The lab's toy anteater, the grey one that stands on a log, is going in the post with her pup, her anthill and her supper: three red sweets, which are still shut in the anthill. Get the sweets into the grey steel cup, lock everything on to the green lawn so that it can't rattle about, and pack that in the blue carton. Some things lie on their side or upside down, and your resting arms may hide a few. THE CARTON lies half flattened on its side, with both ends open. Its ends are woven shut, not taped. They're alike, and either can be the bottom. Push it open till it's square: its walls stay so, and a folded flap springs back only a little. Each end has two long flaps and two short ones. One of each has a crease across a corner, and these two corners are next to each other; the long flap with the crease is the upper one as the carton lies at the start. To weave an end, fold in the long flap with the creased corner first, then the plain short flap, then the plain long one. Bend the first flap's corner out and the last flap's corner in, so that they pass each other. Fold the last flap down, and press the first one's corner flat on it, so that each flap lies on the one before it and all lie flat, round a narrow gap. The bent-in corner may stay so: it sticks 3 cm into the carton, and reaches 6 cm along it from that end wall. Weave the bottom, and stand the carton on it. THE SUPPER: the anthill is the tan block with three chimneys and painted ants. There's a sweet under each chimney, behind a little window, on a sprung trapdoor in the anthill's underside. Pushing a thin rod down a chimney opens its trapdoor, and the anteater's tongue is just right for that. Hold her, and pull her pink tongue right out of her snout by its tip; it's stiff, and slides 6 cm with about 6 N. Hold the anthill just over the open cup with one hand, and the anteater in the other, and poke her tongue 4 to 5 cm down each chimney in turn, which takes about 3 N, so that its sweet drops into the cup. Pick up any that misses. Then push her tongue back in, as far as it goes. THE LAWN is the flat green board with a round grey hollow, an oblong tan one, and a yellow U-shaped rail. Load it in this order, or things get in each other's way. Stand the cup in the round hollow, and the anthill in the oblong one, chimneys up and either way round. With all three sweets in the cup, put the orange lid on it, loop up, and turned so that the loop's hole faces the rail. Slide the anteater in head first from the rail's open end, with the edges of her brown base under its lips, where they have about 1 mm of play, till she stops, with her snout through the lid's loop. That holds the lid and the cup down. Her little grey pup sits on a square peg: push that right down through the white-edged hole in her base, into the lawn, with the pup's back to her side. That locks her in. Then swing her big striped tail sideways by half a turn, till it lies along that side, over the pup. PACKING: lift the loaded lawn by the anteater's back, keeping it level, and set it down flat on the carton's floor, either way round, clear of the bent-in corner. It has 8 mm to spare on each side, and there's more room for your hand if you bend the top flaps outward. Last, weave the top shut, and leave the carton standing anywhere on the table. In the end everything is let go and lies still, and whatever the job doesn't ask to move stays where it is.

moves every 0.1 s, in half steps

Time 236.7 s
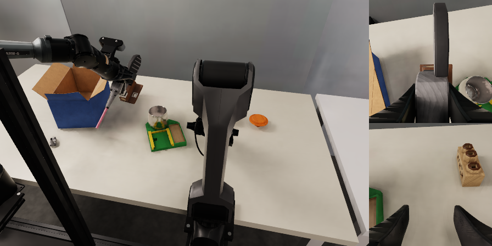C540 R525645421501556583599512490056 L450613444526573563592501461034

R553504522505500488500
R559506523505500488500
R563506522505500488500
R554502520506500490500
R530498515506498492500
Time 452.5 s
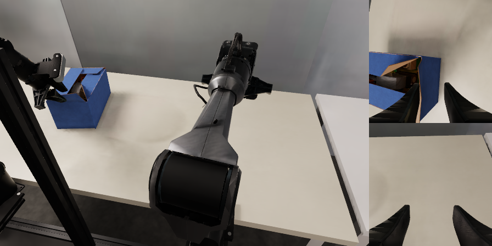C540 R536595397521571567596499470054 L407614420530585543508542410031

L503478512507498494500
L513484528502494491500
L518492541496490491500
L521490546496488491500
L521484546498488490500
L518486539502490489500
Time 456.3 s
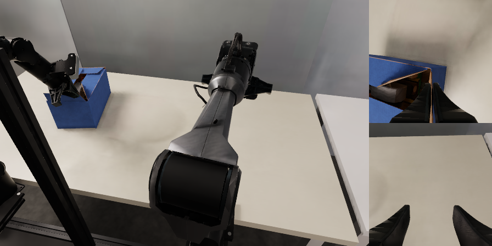C540 R536595397521571567596499470054 L412619429531587539514537408003

L499492502
L499490502
L499492502
L499490502
L499492502
L499492502
L499492502
L499492502
L499492502
L499492502
L500492502
L500492502
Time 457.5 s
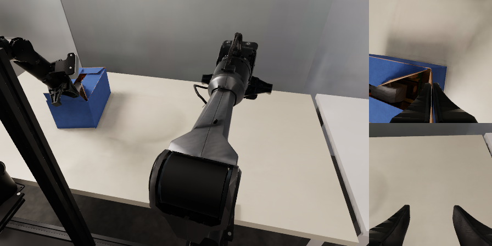C540 R536595397521571567596499470054 L412619429531586540515537408002

L500494502
L500494502
L500494502
L500494502
L500494502
L500496502
L500496502
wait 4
L498500500498490490498
L496502501493478479498
L498504499491470471498
L498506499490466467498
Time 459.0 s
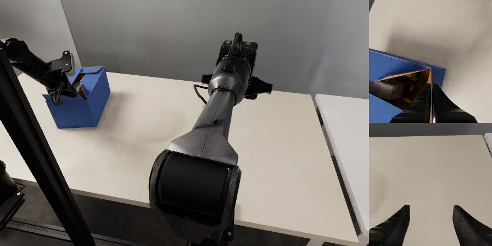C540 R536595397521571567596499470054 L411618429535584541529532410002

L500508498492466465498
L500510498494468465498
L502510500493470463498
L500510500493472463498
L500510498493476461498
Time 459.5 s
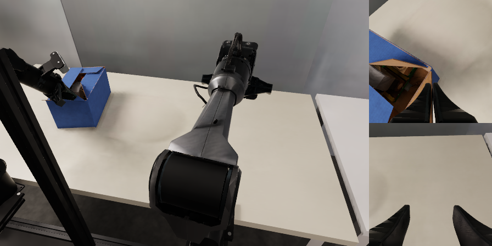C540 R536595397521571567596499470054 L411620428545576546556515419002

L498508499495478460498
L498510499496482458498
L498510499496484458498
L498510500496486456498
L498510499494488456498
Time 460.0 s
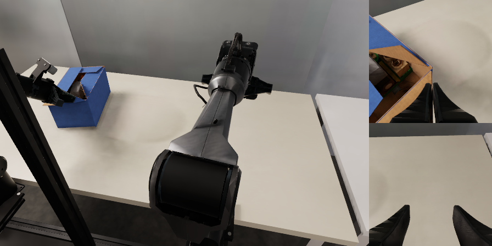C540 R536595397521571567596499470054 L409622428559562552569495428002

L501506498495494468498
L505506497496500482499
L507506494496502491499
L509506494495504495498
L509508494495504495498
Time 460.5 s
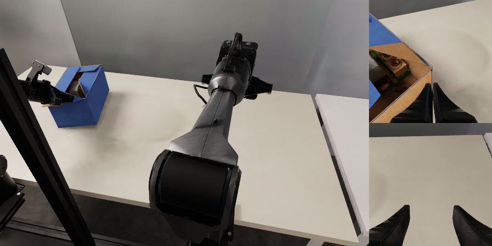C540 R536595397521571567596499470054 L408621429562557554571488431002

L509508494495504495498
L508506492495504495498
L508506492495504495498
L508506492495504495498
L508506492495504497499
L508506492495504497499
L509506494495504495499
L509506494495504495499
L508506492495504497499
L508506492495504497498
L509506494495504495522
L509506494495504495522
L508506492495504497514
L510508491495506497500
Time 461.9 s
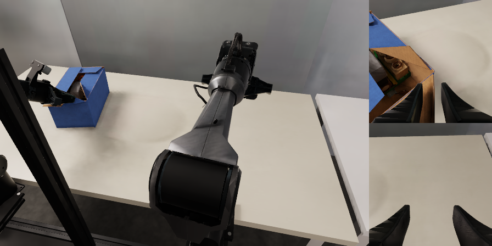C540 R536595397521571567596499470054 L408621429562556555572488431023

L510508491495506497500
L510508491495506497500
L510508491495506497500
L510508491495506497500
L510508491495506497500
L510508491495506497500
L510506491495506497500
L508506492
L505504495
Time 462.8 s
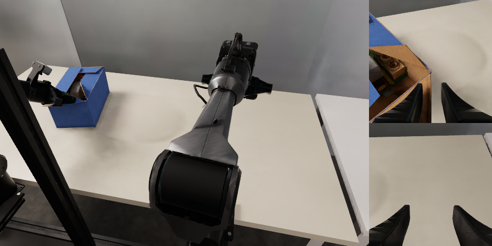C540 R536595397521571567596499470054 L409622428564556553570486430023

L503504497
L503504497
L503502495
L503502495
L503502497
L503502497
L503502495
L501502498
L501502498
L503502497
L476484479498498500500
L450464463499494502500
L442462464493482506495
L449470475488472509495
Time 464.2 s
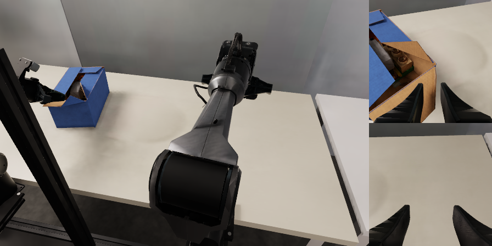C540 R536595397521571567596499470054 L402617424559558556575485436020

L459476477487462513489
L463474476489456515491
L474486469494458518486
L480488478501466514489
L489498478501472512500
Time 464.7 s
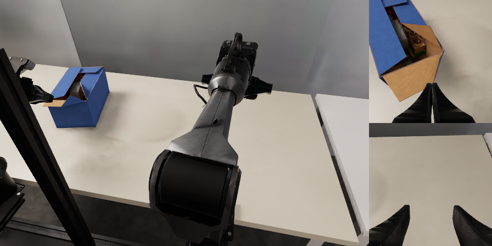C540 R536595397521571567596499470054 L398615417539569561589490456000

L492492485507474511500
L494512485506472507500
L495514495512474505500
L498538490508472506500
L499532494509476504500
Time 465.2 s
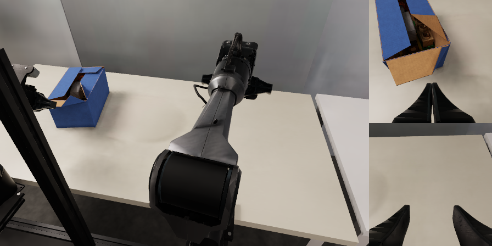C540 R536595397521571567596499470054 L398618413524569568595496470000

L496518499508480500500
L499536506509478502500
L501554506507476504500
L502562508507474504500
L500546518509482504500
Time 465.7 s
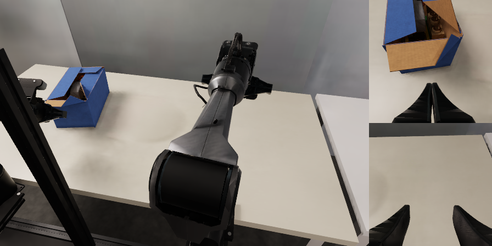C540 R536595397521571567596499470054 L399627413511567574599498487000

L500530527507492502500
L502522526
L506518523
L508518517
L508516515502504501500
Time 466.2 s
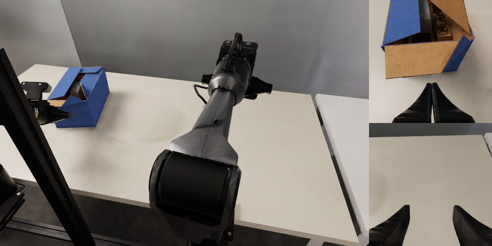C540 R536595397521571567596499470054 L398631418508565575600499490000

L505516513
L503514514
L505516513
L506512507
L505508503
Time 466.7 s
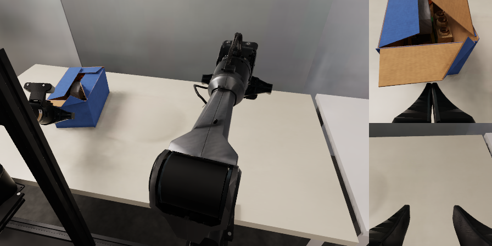C540 R536595397521571567596499470054 L399633421507565576600500490000

L504506499
L502506500
L504506499
L504506499
L503506497
L503506497
L503506497
L501506498
L501506498
L502506500
L502506500
L503476503
L504446509
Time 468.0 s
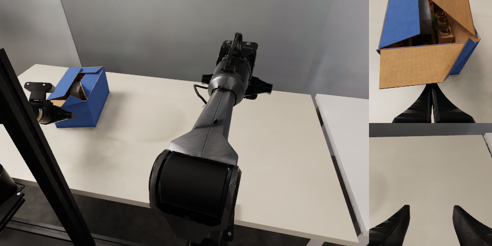C540 R536595397521571567596499470054 L399632421507565575600500490000

L508422523
L504418532
L500430551
L499442564
L501466549
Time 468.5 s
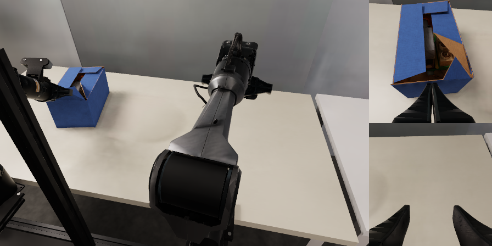C540 R536595397521571567596499470054 L398618430505566575600501492000

L509486555502506500500
L510500568
L512498557502506500500
L512510549504506499500
L510518543504506499500
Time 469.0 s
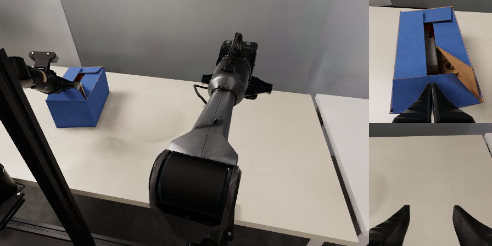C540 R536595397521571567596499470054 L398619441505567574600501492000

L512522542504506499500
L510518535504506499500
L510516526504506499500
L511516520504504499500
L510518514
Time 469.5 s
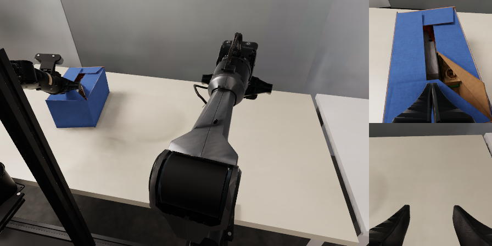C540 R536595397521571567596499470054 L398623446506566575600501491000

L507520511
L506522507
L505524505
L505526503
L504522501
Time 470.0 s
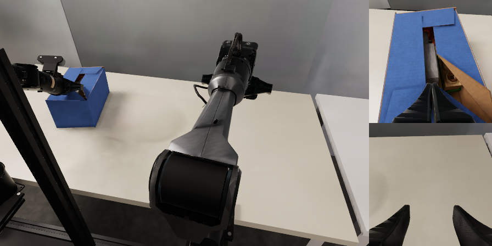C540 R536595397521571567596499470054 L399625448506565576600501492000

L503518497
L505516495498506500500
L505514495496506501500
L505514495
L505514495
